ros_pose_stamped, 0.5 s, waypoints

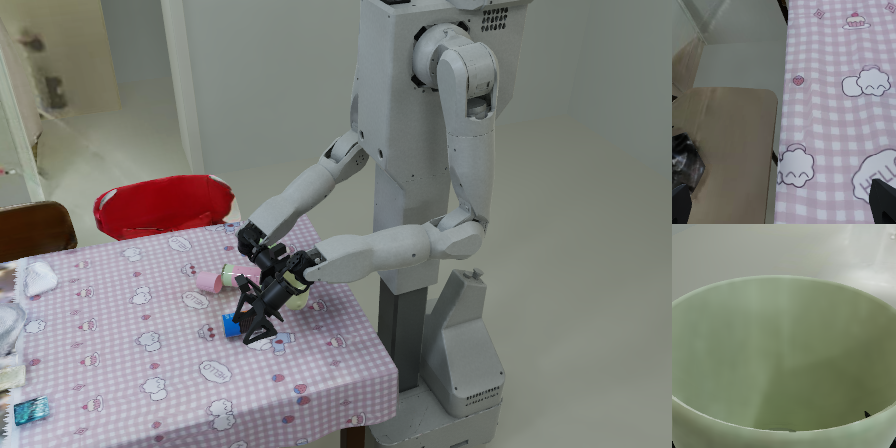R 407 95 135, -36 88 -30, 93 35 -6, 74. L 606 295 234, 80 8 -60, -1 -99 -14, 89. Base. Head 0 66. Camera 839 1435 1320, -32 -76 -56, -92 39 0
right_pose: {position: {x: 0.4071, y: 0.0950, z: 0.1353}, orientation: {x: -0.474, y: -0.653, z: -0.314, w: 0.500}}
right_gripper: {position: 0.0745}
left_pose: {position: {x: 0.6060, y: 0.2950, z: 0.2341}, orientation: {x: -0.893, y: 0.034, z: -0.444, w: 0.060}}
left_gripper: {position: 0.0893}
base: {forward: 0.0000, left: 0.0000, turn_left: 0.000}
head: {pan: 0.000, tilt: 1.157}

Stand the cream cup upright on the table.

right_pose: {position: {x: 0.3435, y: 0.1598, z: 0.0898}, orientation: {x: -0.383, y: -0.662, z: -0.317, w: 0.562}}
right_gripper: {position: 0.0701}
base: {forward: 0.0000, left: 0.0000, turn_left: 0.002}
